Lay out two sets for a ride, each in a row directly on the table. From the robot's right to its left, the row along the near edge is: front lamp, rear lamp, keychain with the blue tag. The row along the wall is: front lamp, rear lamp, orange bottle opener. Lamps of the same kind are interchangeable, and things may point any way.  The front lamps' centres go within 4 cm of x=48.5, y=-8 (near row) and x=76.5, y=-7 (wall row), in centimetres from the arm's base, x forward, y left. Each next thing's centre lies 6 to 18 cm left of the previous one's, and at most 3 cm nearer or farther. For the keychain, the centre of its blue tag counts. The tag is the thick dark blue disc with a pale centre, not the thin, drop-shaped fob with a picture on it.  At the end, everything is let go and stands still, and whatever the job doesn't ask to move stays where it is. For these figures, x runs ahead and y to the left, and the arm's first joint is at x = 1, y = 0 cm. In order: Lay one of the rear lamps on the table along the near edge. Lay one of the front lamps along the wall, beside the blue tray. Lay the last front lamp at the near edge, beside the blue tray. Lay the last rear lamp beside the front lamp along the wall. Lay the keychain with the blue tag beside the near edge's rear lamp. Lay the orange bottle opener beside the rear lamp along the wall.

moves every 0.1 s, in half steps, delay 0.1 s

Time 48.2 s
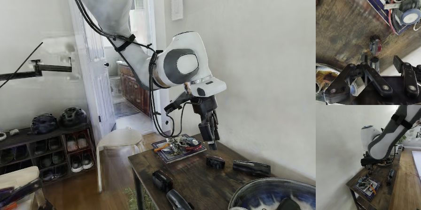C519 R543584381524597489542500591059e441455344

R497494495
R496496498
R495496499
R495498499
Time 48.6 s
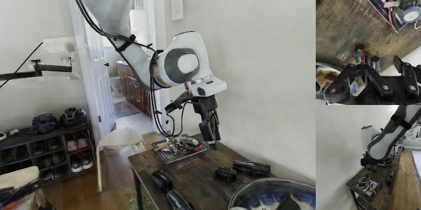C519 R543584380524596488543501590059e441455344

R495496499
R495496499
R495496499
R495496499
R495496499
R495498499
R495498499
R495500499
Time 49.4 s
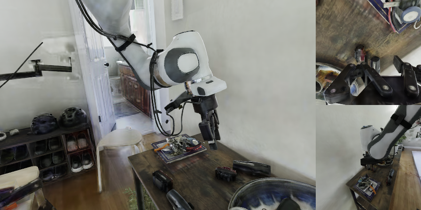C519 R543584380524596488543501590059e441455344

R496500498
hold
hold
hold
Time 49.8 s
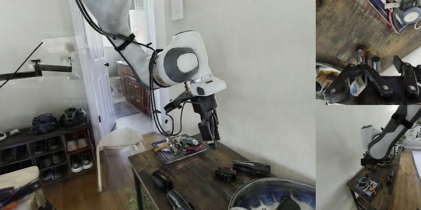C519 R542584380523597488543501590059e441455344

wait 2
R505504476502496499500
R508508449502490499500
R513514423502482499500
R520516407502474499500
R518514423503476498500
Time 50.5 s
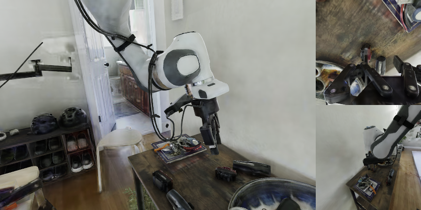C519 R543585373523597488540502592059e441454342

R518530448504478500500
R517544474506478499500
R515542494506482499500
R519550505505486497500
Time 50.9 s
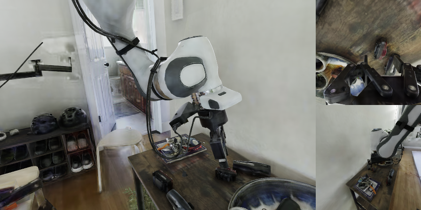C519 R544588363523597490532502595059e444453337

R524552509503490498500
R526552513503494498500
R529544514503494498500
R531538514504496495500
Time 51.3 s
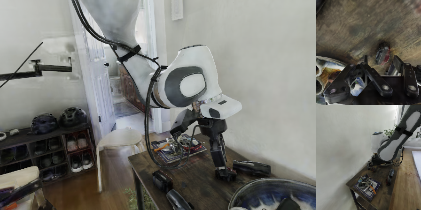C519 R544593363523597490529503596059e446456338

R532536512504496495500
R529534511504496495500
R528530509505496497500
R521526509505498497500
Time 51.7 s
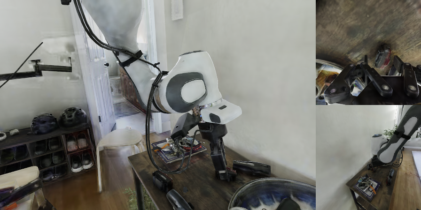C519 R544597363523597490529503596059e448458339

R517522509505498497500
R512518509505498497500
R514516508505498497500
R514516508505498497500
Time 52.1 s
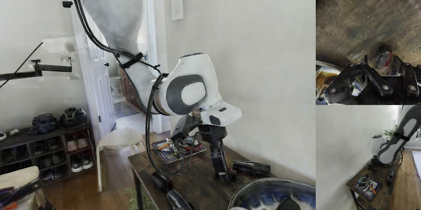C519 R544598363523597491528503596059e448459339

R514516508505498497500
R514516508505498497500
R514516508505498497500
R513516506
R511512503
R511506503
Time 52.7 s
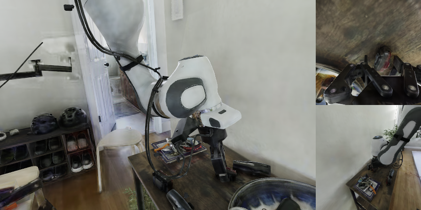C519 R544599363524597492528501596059e449459339

R509500504
R506498506
R502496503
hold
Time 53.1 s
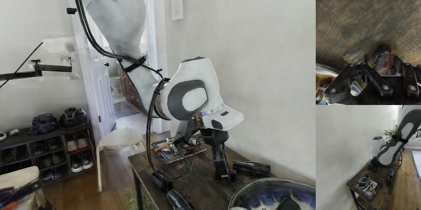C519 R546600364525597493527500596059e450460339

hold
R496500498
R496500498
R496500498
R496500498
R496500498
R496500498
R496500498
R496500498
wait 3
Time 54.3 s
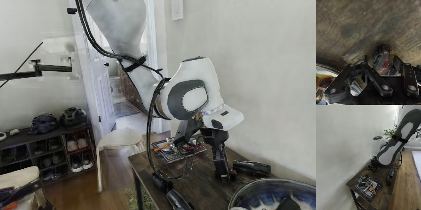C519 R546600364525597493527500596059e450460339

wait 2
R500498500499500498460
R500498500499500498460
R500498500499500498460
R500498500499500498460
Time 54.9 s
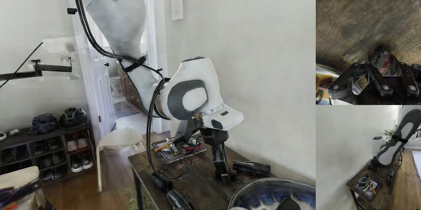C519 R546600364524597493527500596040e450460339

R499498498499500498464
R501498497500500500466
R501498497500500500466
R501498497500500500466
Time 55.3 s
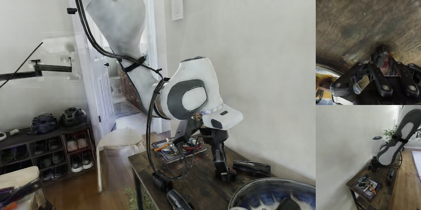C519 R546600364525597493527500596034e450460339

hold
R494472497
R485444495
R486402499
R485366502500496500490
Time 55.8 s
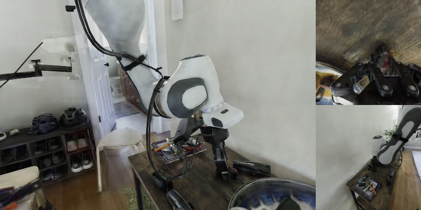C519 R546597364525597493528500596034e449459338

R496372525498482501490
R506394547499468503490
R509432548498468504490
R520466562499464503490
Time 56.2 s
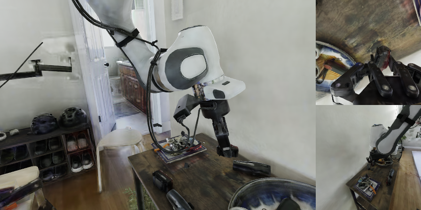C519 R547580368526596495520499598034e443451335

R536488574499460503490
R541496567498464501490
R548506576498458501490
R551512584498454501490
